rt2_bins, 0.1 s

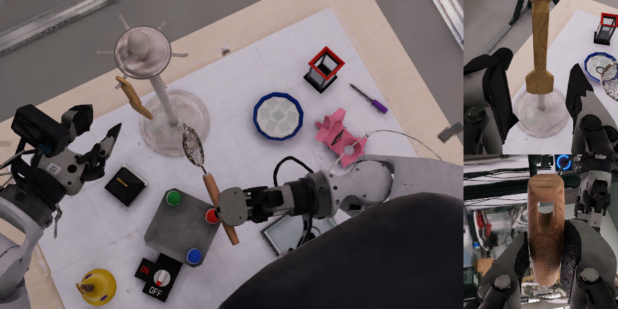R 291 5 250, 27 95 16, -1 -16 99, 23. L 475 106 351, 49 -83 -26, -86 -51 2, 36. Camera 195 35 1134, 19 -10 -98, -45 -89 0

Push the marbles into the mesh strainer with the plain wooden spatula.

0 128 128 128 128 128 128 237 128 128 128 128 128 128 181
